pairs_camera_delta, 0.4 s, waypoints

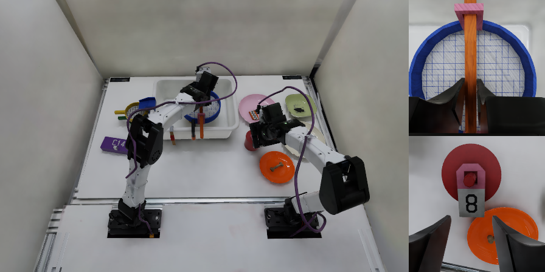R 238 27 989, -14 6 99, 97 -21 15, 55. L -16 -164 1053, -4 -31 95, 100 -2 3, 14. Camera 959, 0 -52 -85

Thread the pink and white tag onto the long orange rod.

R: position x=-2 y=+3 z=+16 rotation rx=+0.5 ry=-0.4 rz=-0.6 grip=+1 | L: position x=+2 y=+5 z=+2 rotation rx=+0.1 ry=+1.4 rz=+0.0 grip=-13
